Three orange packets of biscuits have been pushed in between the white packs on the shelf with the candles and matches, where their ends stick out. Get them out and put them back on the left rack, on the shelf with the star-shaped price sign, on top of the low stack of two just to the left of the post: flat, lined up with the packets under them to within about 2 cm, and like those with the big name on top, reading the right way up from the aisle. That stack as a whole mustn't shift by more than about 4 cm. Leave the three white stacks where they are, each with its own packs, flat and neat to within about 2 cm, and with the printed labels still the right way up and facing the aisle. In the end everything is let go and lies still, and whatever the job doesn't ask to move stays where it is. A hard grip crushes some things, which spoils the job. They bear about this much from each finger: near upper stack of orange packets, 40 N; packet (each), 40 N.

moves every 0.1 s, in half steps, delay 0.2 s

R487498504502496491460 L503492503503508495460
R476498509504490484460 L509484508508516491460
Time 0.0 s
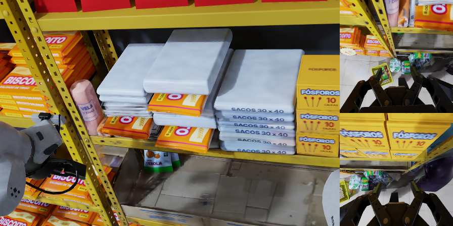C539 R574681383514587547596499473091e518640241 L396683427511587548597502475091e374641278

R451498516506482469460 L513476511511524487460
R439496520507476460467 L515476510513526486460
R426494524509474454477 L513474511512528484460
R426494524509474454486 L512474511513528486460
R424496526509472452495 L513474511511528487460
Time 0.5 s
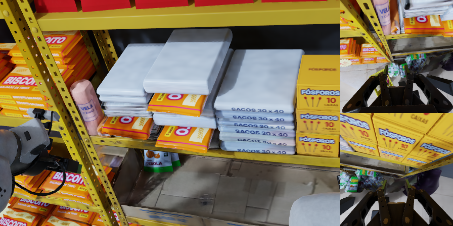C539 R561679388529578555595471491051e517645237 L399678430529580552590496456045e365642279

R424494526509472452500 L513474511511526487465
R424494526509472452500 L513472511512526484475
R424494526511472453500 L513472511512528484486
R422494527511472453500 L513474511513528486500
R424494526511472451500 L514472513511528487500
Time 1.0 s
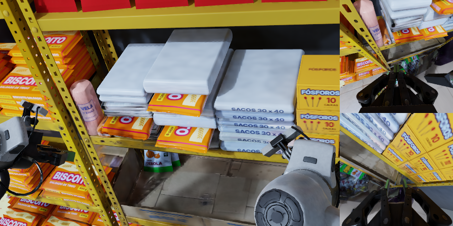C539 R540677395542556571573432511046e515653232 L402671432551570550575491435000e351645284

R424492526509472452500 L512472511513526486500
R425492528509472454500e463506509 L511472509512528484500
R412492534512472455500 L513474511512528484500
R397492538514470454500 L517474514511528487500
R382490545516470460500 L521476521511526487500
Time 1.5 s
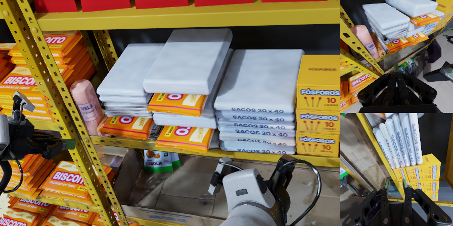C539 R519675401539531587532407518046e506657233 L405664435571557542556491418000e337648293

R378488548516470468500 L524480526511526487500
R372492547515472479500e399538548 L531486535513528486500
R373494545513476488500 L537488543513528486500
R371494544513478494500 L544490550512526484500
R372492545513478496500 L544494552511526487500
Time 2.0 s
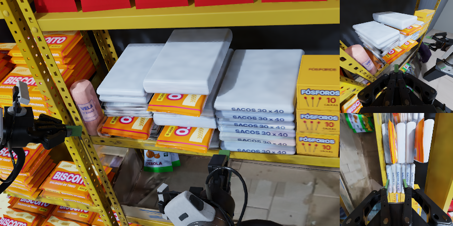C539 R486673412519511597503401511046e485666243 L412659442586543528533495406000e324651310

R373494549512478499500 L534496540509520489500
R372496554512478499500 L524494533506516492500
R381496564508480500500 L508496512503506497500
R391498571506484498500
R416498570502488499500
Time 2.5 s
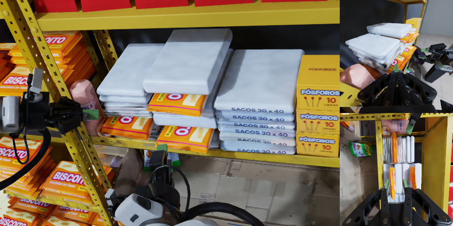C539 R452672425500501600500400501046e468677258 L420658451593534516518499402000e317652329

R430496562500490500500
R455502540498492501500
R468500528
R487500512
R495500504
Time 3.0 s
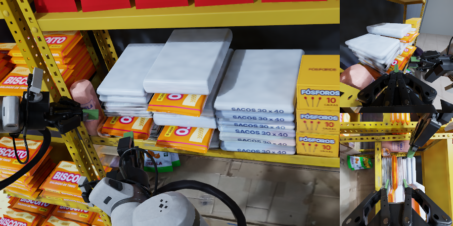C539 R436672438491500600499400500046e459680273 L420658451592534517518500402000e317652330

hold
hold
R497506520 L513516509
R495512541 L525530516
R493510562 L537542520
R490504567 L535538521501502498500
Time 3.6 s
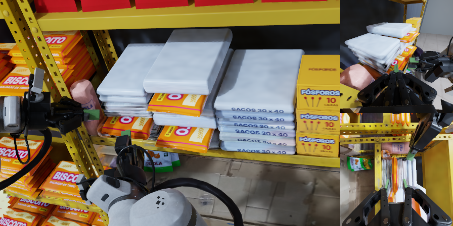C539 R435673443492501600499400501046e458680278 L423662453592535517518500402000e317652332

R490498553502500499460 L525528516
R493500540500500500460 L520520511
R495500518501500502460 L511508503
R498500507500500500468 L502504501
R498504501500500500476
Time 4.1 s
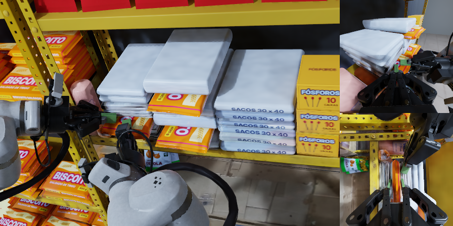C539 R434673454492500600500400500024e455681288 L429668456593534516517500402000e317652338

R500504500500500500476
R500504500500500500476
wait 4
R499488498510500497490 L500498500
R498472499521500492490 L500494500
R495472489519498493490 L500494500
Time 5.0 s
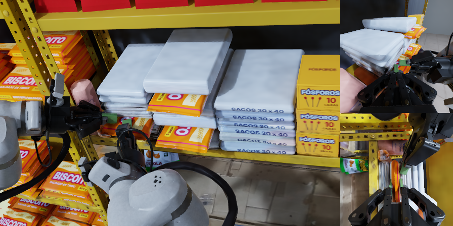C539 R434673454492499600499400499025e455683289 L429668456593534516517500402000e317652338

R491478482508498498490 L502494499
R488474472
R484476465
R483478461
R483478463 L501500504
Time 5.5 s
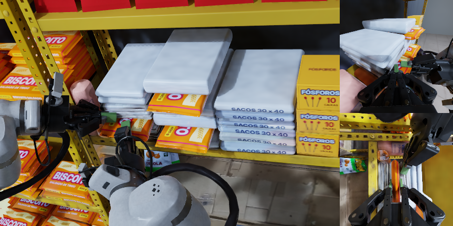C539 R433672450492494599497400493025e454690286 L428666455593533516517500401000e317652338

R482478466 L501498504
R481478464 L501496504
R481478462 L501488504
R483478463 L501482504
R486480465 L501486504
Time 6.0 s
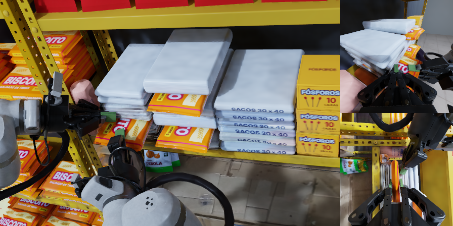C539 R429672443492493599497400493025e456689278 L428665455593533516517500401000e317652338

R486480467 L503494503
R486482465 L503504503
R483482463 L503506503
R481482456 L503510503
R477480450 L501512504
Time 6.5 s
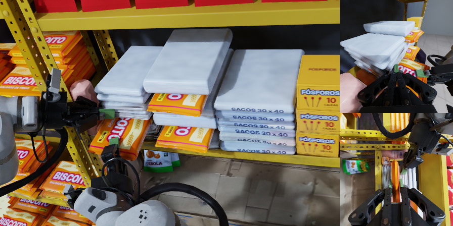C539 R426673436492493599497400493025e459688270 L428664455593533516517500401000e317651338

R472480437 L502516506
R469480428 L502518506
R465482421500500500490 L502518506
R464484419 L502518506
R462486419498498501490e546484435 L500520508
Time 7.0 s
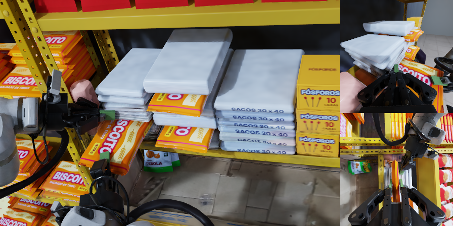C539 R422673424492493599497400493025e464686260 L429664455593533515516500401000e317652338

R467490422e544494442 L500516508
R480492437500492500490 L478500502
R489488447500484500490 L456486498
R506488471500478500490 L419472478484500501540
R516490489502478499490 L402468457466502497540
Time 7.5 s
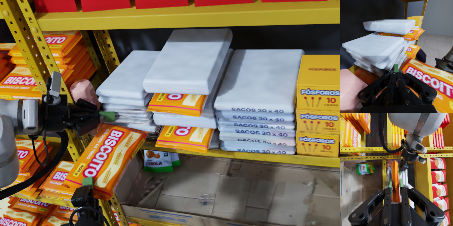C539 R414673406486496599498400495025e473683248 L424664456593533517518500402000e317652335

R510488499504482499490 L419486451444502493540
R504488499502488501490 L450504450430502489532
R501486498 L470520453426504490522
R501486496 L462514455426502490513
R501488498 L452512449424502491500
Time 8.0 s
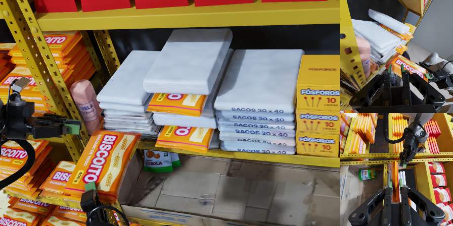C539 R416674404473496596499400495025e473686247 L406663442596529496513443419044e319651326

R502488499 L454514449426502488500
R500492500 L459514451426502490500
R500496500 L459512453426502490500
L476522461435502492500
L495532468443502491500
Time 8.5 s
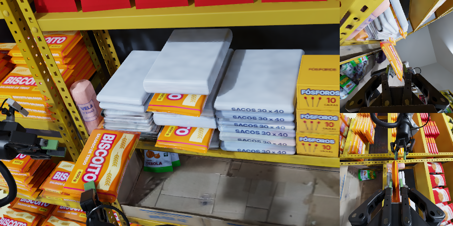C539 R416672404473495596499400495025e473686247 L395666430597512481505405468046e320649324

L518536484461500495500
L525532493474500497500
Re503490497 L516518499487500499500
Re503490497 L506506500
R502504499
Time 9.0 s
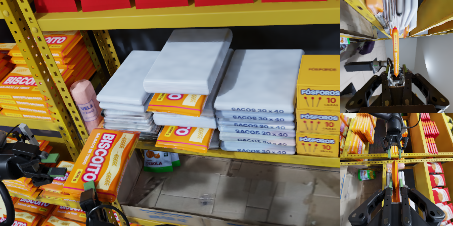C539 R416672404473494596499400494025e473686247 L397673425598499478499400500046e321648323

hold
hold
hold
hold
hold
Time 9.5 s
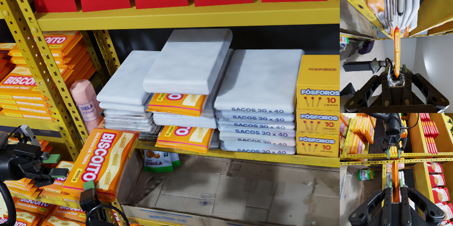C539 R416672404473495596499400494025e473685247 L397673425598499478499400500046e321648324

hold
hold
hold
hold
L520498505502508499500
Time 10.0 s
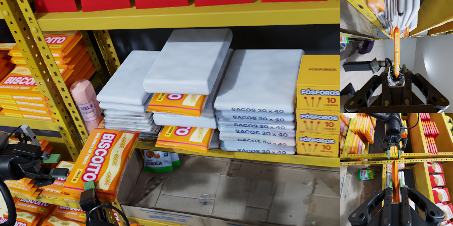C539 R416672404473495596499400494025e473685247 L397673425597500477500400500046e321648327

L541496511504516499500
L557496509504516499500
L555498503502508499500
L538500489502500499460
L533498484500498500460
L517498493500500500460
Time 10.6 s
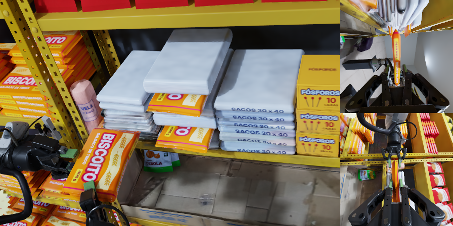C539 R416672404473495596499400494025e473685247 L409672426595500469499400498042e320648333

L506498498500500500469
L498500501500500500476
L498500501500500500476
L498500501500500500476
hold
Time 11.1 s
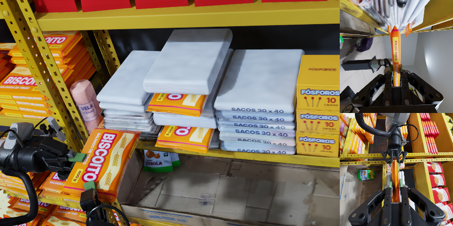C539 R416672404473495596499400494025e473685247 L411672424595500469500400498024e321647331

R498500501500500500521
R498500501500500500521
R500500500500500500521 L477500498499496498490
R502504501499502498513 L455498494499494498490
R525504501498504499505 L411500488498486499490
R545504497496506501500 L389502482496482499490
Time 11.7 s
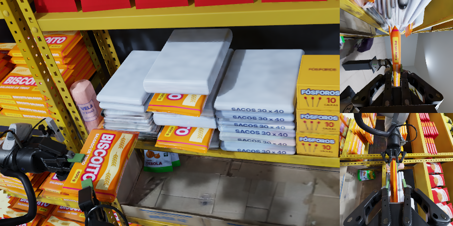C539 R416672404473495596499400494046e474684246 L407673425596500472500400498024e322647327

R568502491496508501500 L386516487498466499490
R575502485496510499500 L402530491498454499490
R578500490496512499500 L427540498500446500490
R575498493494512502500 L440540494502446499490
R574490504496514501500 L443538504500446500490
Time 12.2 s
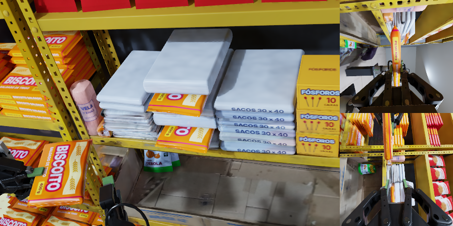C539 R432672403481497598499400497046e478681242 L379680423600501506500400500024e328650306

R574486510496516499500 L440538507499446498490
R570476517498518501500 L433542513501448498490
R565472523498520501500 L431544520502448499490
R558466529500522500500 L423548535500448500490
R552464535499522498500 L419548542500446500490
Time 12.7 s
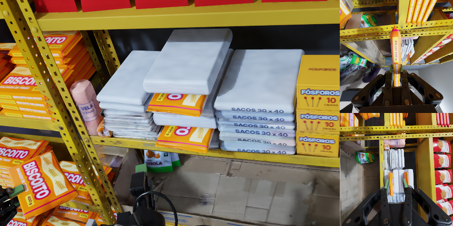C539 R453666407499499600500400499046e482675241 L358694427582502557501400502024e342652285

R549460540499520498500 L412552548500446500490
R549460540498520501500 L411554551500448500490
R550460537498522501500 L424552568501450502490
R548460536500522500500 L440550582501452502490
R537470527500516500500 L482538590500464500490
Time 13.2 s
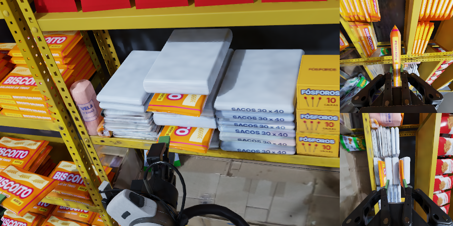C539 R467656417519500598500400500046e478670246 L335709441545505589502400504024e338663283

R528478523499512498500 L506526586500474500490
R511492509 L514510563500486500490
R501496502 L506506542500490500490e454584534
L501496516
L499492502
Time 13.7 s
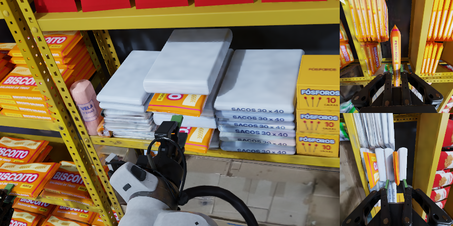C539 R471652420525500597500400500046e476667250 L335715457530507595502400506024e323682289

L501490498
L502492499
L504492499
L504492501
L502494499
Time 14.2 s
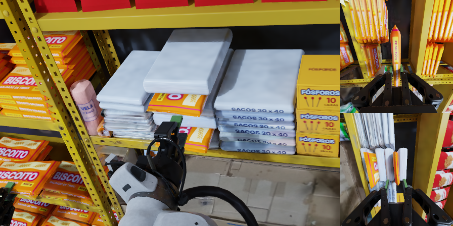C539 R471652420526500597499400500046e476667250 L335715457529506596502400506024e322686290

L500496500
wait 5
L513506515
L526510532498502501490
L549522561496504501490
L560530578494506502490
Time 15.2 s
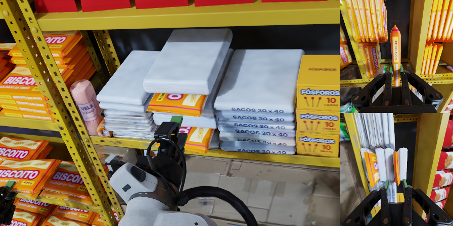C539 R471652420526500597499400500046e476667250 L338715459529505596501400505024e319691295

L564534586494506502490
L562532584495506504490
L556532578495504504490
L559528575496504501490
L544550550
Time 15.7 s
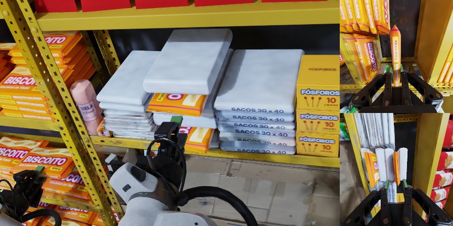C539 R471652420526500597499400500046e476667250 L355723481535511593503401510024e310711319

L515562529499502502490
L493566504
L496562495
L501558498
L503556503
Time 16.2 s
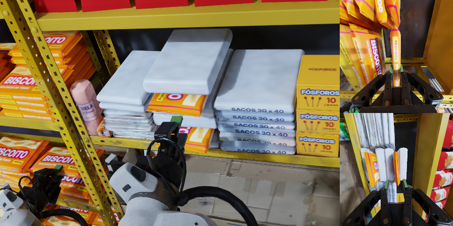C539 R471652420526500597499400500046e476667250 L359737486536512593504401512024e309714328

L501542504497500503514
L499528504493500504508
L501512502481500507508
L500508500474500510500
L502502499482500509500
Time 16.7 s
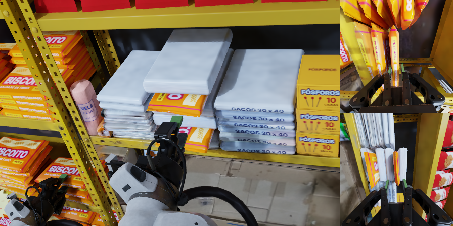C539 R471652420526500597499400500046e476667250 L359747486535517592505402517032e309713330

L501500502495500504500
L499512496
L496510495
hold
hold
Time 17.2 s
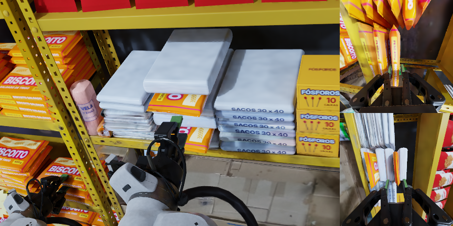C539 R471652420526500597499400500046e476667250 L359747486535525590508403524032e306701335

hold
hold
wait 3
L493500483
L488500464
L476498432
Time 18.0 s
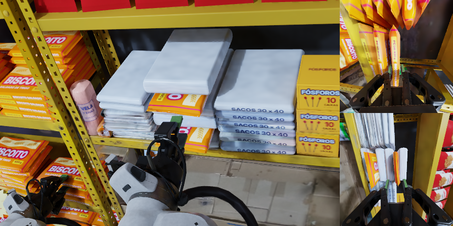C539 R471652420526500597499400500046e476667250 L358747485534526590509403524032e307700329

L471494415
L475462405500508500468
L485434406500514500468
L501392416498520501472
L510372426498524501482
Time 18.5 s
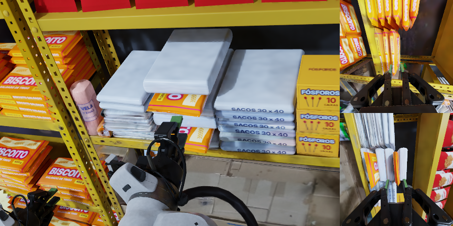C539 R471652420526500597499400500046e476667250 L353737464540525588511403523013e314691307

L530360437503528503492
L533364441509530508500
L558372450521532517500e549518432
L575378457531534522500e527546455
L594388471539536526500
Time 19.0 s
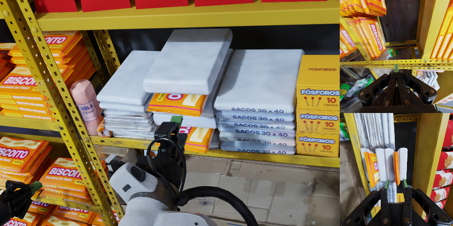C539 R471652420526500597499400500046e476667250 L360706450557524578524404512000e325678288

L595400477540536530500
L593404477540536532500
L593400477542536531500
L593400477542536531500e462506548
L592402480540536532500e459480560
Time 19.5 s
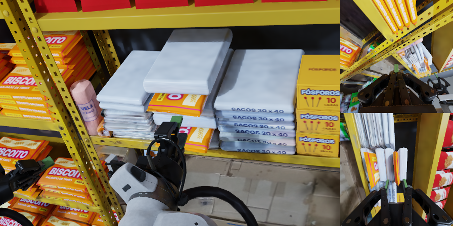C539 R471652420526500597499400500046e476667250 L388676442577516562548421461000e322687290

L594400479540536532500
L591398478542536531500
L598400478542538531500e460454593
L602404479540538532500e472428598
L618422489536532531500
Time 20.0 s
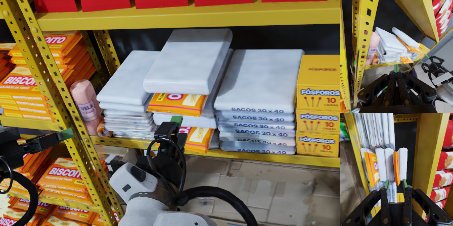C539 R471652420526500597499400500046e476667250 L414651436589521541546461420000e313681310

L629436494533528528500
L637462504528524519500
L635476513523520514500
L610490514516514512500
L591494511512510511500e535430563
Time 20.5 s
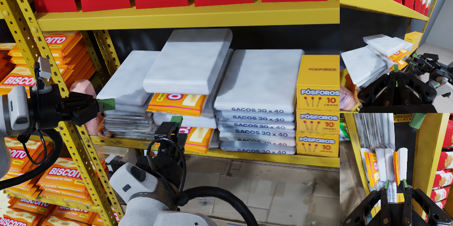C539 R471652420526500597499400500046e476667250 L448639435591531527531492405000e313662335

L555494509509506508500
L539496505507506504500
L515496502
hold
L496502501
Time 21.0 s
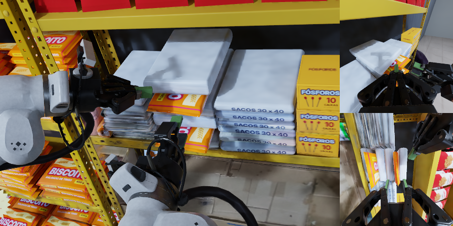C539 R471652420526500597499400500046e476667250 L460638436591534524526500403000e318651346

hold
hold
hold
hold
hold
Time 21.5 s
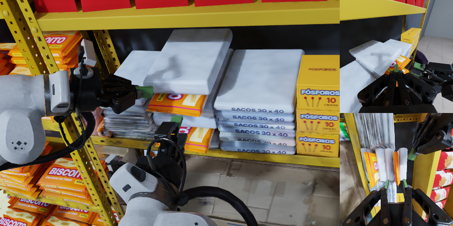C539 R471652420526500597499400500046e476666251 L460638437591534524526500403000e318651348

R504500515500492500500 L516508504
R509498533500484500500 L532516510498502501500
R515498552500478500500 L546522516
R515496560500478500500 L547520518500504500500
R510496557500478500500 L532514516
R510498555500478500500 L521510515
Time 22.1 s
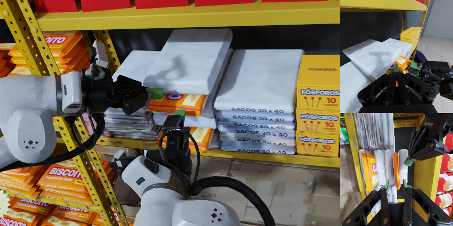C539 R474652430511500599500400500046e471662261 L468643438591535522524499403000e321648352

R506498544500480500460 L509504510
R506496536500484500460 L506502507
R501498516500492500460 L501498504
R497500505500498500467
R496500499500500500476
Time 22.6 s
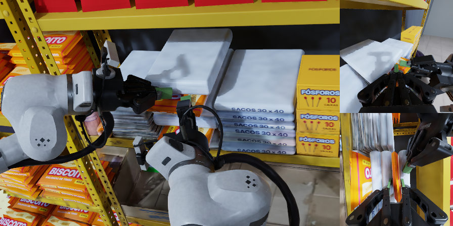C539 R476651438499500600500400500024e466657275 L469644440591535522524499403000e323647355

R496500499500500500478
R498500499500500500478
R498500499500500500478
hold
hold
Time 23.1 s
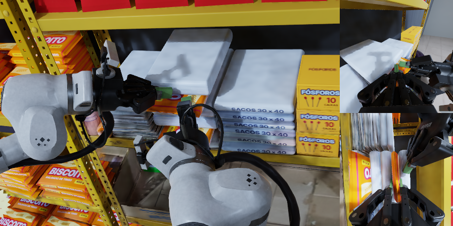C539 R476651438499500600500400500023e466658276 L469644440591535522524499403000e323647355

hold
R498490499507500496490 L502498499
R498480499517500493490 L502494499
R497482490515500496490 L500494500
R501486487508500500490 L500496500
R498486478 L500498500
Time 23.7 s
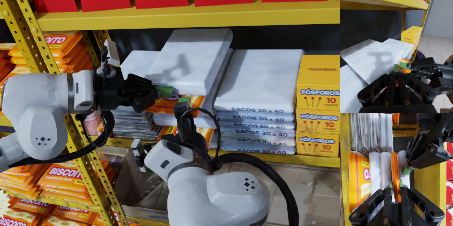C539 R475651437499493600497400493023e464662274 L470643440591535522524500403000e323647355

R496484472 L498496501
R494484471e518492461 L498494501
R494484473e517496464 L500492500
R494484471 L500490500
R493486469 L500488500
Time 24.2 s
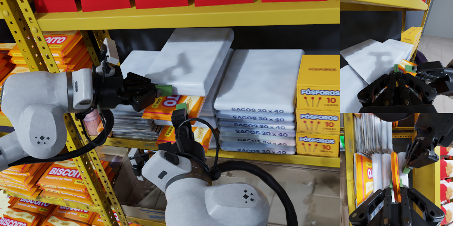C539 R473651431498494600497400494023e465665269 L470642440591535522524500403000e323646355

R492484467 L500490500
R492484467 L500492500
R492484465
R491484463 L500502500
R490484457 L499506498
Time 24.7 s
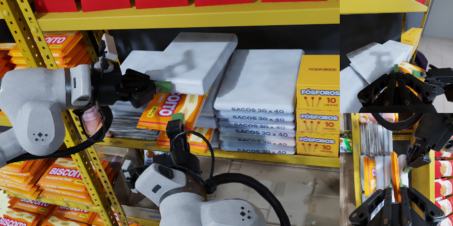C539 R470651422498494600497400494023e471667257 L470640440591535522524500403000e323646355

R489484453 L500506500
R488486451 L500506500
R487486449 L498506501
R487488448500502500490 L500508500
R486488446 L498506501
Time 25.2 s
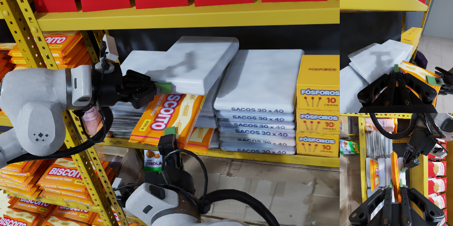C539 R465651410498494600497400494023e481670244 L470641440591535522524499403000e323646356

R483488442 L498506501
R485490442500500500490
R485490440
R484490436
R480504458501492502490 L476490495495500497500
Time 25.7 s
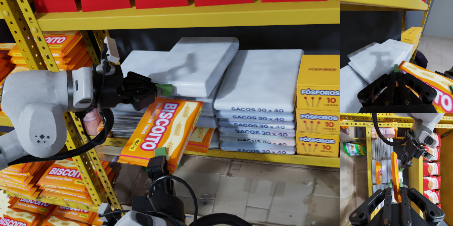C539 R460651395497496600498400496023e495673232 L470642440591535522524499403000e322648354

R477516484501482502490 L455482488486500496500
R479524514500476500490 L415474473466500491540
R478520525502476499490 L393474462453500489540
R477516521502478499490 L395496455442502486540
R480516516502480501490 L409518453433502484531
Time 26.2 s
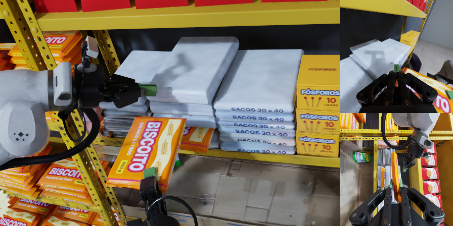C539 R454656392482496598498400496023e499673230 L455637436593533516524476406014e317655348

R487510512501486502490 L425528455430502483522
R490506509500490500490 L423524456430500483512
R498498507 L416524454430500483500
R499494502 L416526454432500482500
R503492503 L423530456432500480500e508522406
